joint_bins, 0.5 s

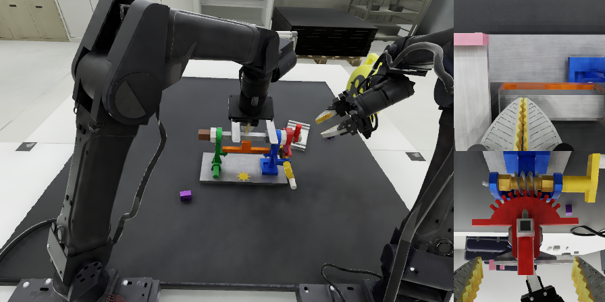R joints -12 117 93 -82 -50 69, 362 -214 172, 1 78 -63, -100 -1 -2, 53. L joints -41 119 103 -62 -14 -43, 359 -16 158, 34 2 -94, 2 -100 -1, 0. Camera -155 38 522, 76 -1 -65, 2 -100 4

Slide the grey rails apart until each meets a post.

128 128 128 128 128 128 156 129 126 125 131 128 128 43
